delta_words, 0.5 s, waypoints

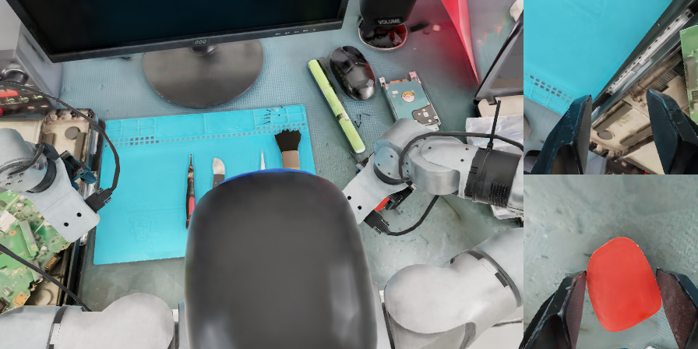R 181 649 262, 3 100 3, -67 -1 74, 49. L -268 594 251, 7 97 22, -79 19 -58, 36. Camera 682, 0 91 42, 100 0 0

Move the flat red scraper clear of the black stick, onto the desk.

R left 12 up 7 near 26 tipnear 1 ccw 1 tipleft 2 close 42 L right 0 open 1
